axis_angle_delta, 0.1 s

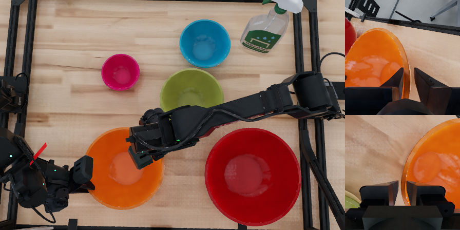R -137 6 92, -16 27 -95, -48 82 31, 14. L -244 191 94, -29 -65 -71, -41 75 -52, 15. Camera -193 -28 929, 18 0 -98, 2 -100 1

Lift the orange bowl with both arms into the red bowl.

right position: 0.0 0.0 0.0; rotation: 0.89 0.34 0.32 0.3; gripper: 0.0
left position: 0.0 0.0 0.0; rotation: -0.36 -0.26 0.90 0.3; gripper: 0.0
